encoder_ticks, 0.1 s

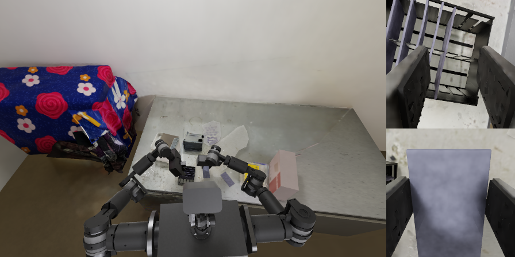R joints 157 -101 20 59 54 -88 -115, 454 -90 82, 13 12 -98, -1 -99 -12, 46. L joints -134 -98 140 -75 -51 94 27, 406 68 121, -15 -40 -90, -98 -4 19, 29. Camera -113 35 1246, 62 -4 -79, -5 -100 0
3832,899,2276,2718,2663,1045,738,46,522,932,3637,1189,1473,3122,2350,29

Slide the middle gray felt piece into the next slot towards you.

3790,938,2304,2838,2611,1049,862,40,503,935,3623,1214,1434,3119,2307,30
